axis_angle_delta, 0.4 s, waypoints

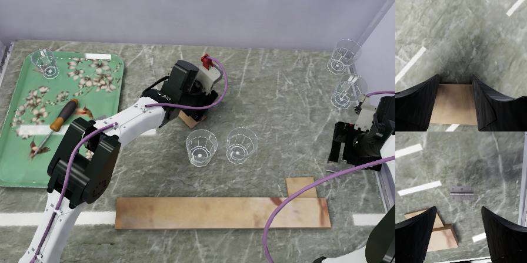R 310 -435 69, 34 -8 -94, -23 -97 0, 71. L 507 -56 19, 53 -56 -64, -73 -68 -1, 50. Camera -5 3 856, 45 -5 -89, -1 -100 6

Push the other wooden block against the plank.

right position: 0.0 0.0 0.0; gripper: 7.1
left position: -2.7 2.8 -0.1; rotation: 0.44 0.70 0.56 3.2
